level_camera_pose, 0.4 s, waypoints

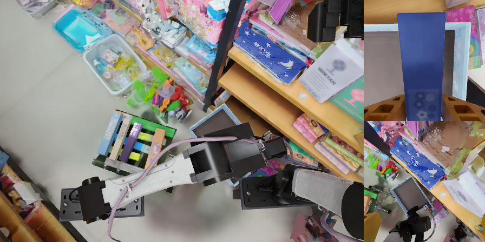R 289 396 293, -1 89 45, 100 -1 4, 94. L 244 949 148, 20 97 16, 59 1 -81, 30. Camera 704, 0 96 28, 100 0 0
R572599323499589545600499504094 L561737287520597516559501419030

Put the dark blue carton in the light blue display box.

L560742285520597515559501420025
